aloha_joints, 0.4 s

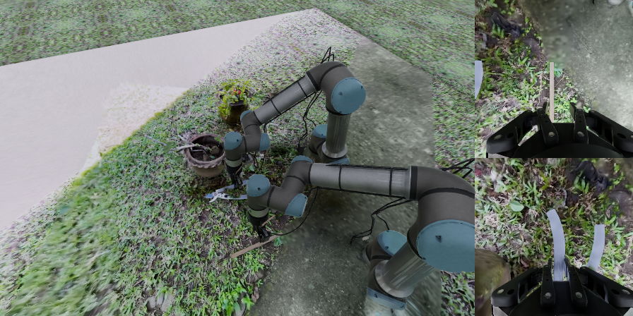R joints 88 -77 113 -125 -85 -13, 512 -162 94, -1 9 -100, -19 98 10, 29. L joints 52 -82 106 -107 -84 -50, 477 138 168, -4 16 -99, -20 96 17, 54. Camera 645 492 1130, -13 -62 -78, -98 21 0
[0.912, -1.436, 1.858, -1.862, -1.466, -0.872, 0.61, 1.542, -1.339, 1.974, -2.189, -1.481, -0.222, 0.33]

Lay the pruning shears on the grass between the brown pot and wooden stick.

[0.912, -1.436, 1.858, -1.862, -1.466, -0.872, 0.61, 1.584, -1.299, 1.932, -2.185, -1.471, -0.153, 0.00]
